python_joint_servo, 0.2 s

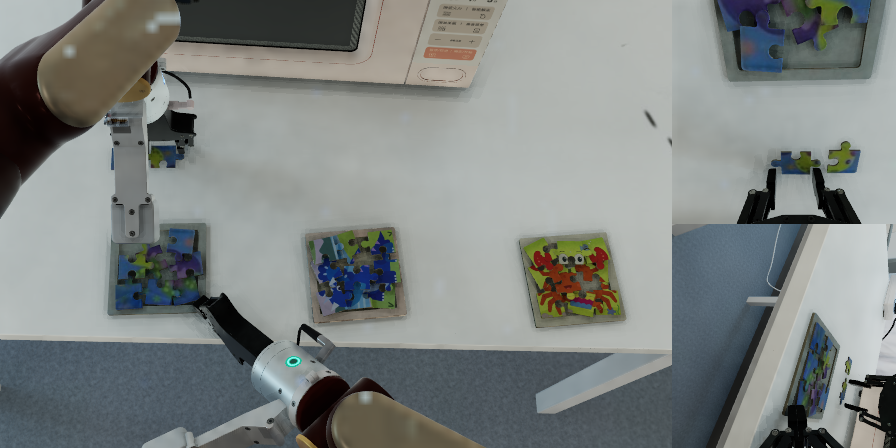R joints 20 23 -64 -100 -59 20 31, 406 92 13, 58 57 -58, 45 36 82, 0. L joints -85 10 115 -36 29 -52 -40, 602 149 20, 14 -3 -99, -2 100 -3, 36. Camera 168 12 892, 36 -8 -93, -1 -100 8
right.servo_j([0.357, 0.407, -1.123, -1.754, -1.033, 0.343, 0.537])
right.gripper.move(0.000)
left.servo_j([-1.486, 0.175, 1.999, -0.622, 0.510, -0.907, -0.694])
left.gripper.move(0.036)

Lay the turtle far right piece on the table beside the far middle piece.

left.servo_j([-1.519, 0.207, 1.989, -0.690, 0.462, -0.911, -0.754])
left.gripper.move(0.035)
